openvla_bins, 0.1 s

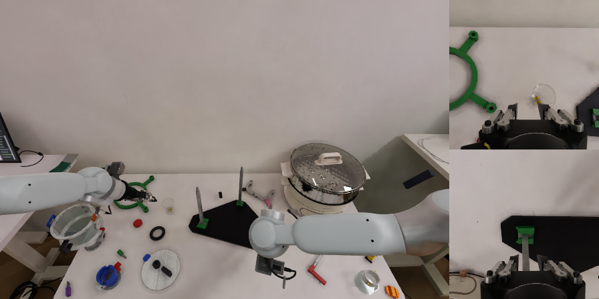R 145 306 772, 14 33 93, -96 -18 21, 31. L -304 212 878, 30 40 86, 95 -7 -30, 34. Camera 833, -1 -76 -65

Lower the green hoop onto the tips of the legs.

128 127 128 128 128 128 91 121 128 136 130 126 132 98
